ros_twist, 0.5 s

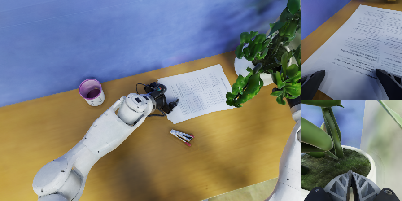R 425 -601 158, 98 -14 -11, -14 -99 1, 0. L 497 -186 11, 33 -71 -63, -90 -43 1, 80. Camera 156 -13 911, 35 -9 -93, -26 -97 0

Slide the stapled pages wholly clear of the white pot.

right_twist: {linear: {x: 0.000, y: 0.000, z: 0.000}, angular: {x: -0.01, y: 0.00, z: 0.00}}
right_gripper: {position: 0.000}
left_twist: {linear: {x: 0.004, y: 0.017, z: 0.020}, angular: {x: 0.00, y: 0.00, z: -0.03}}
left_gripper: {position: 0.080}
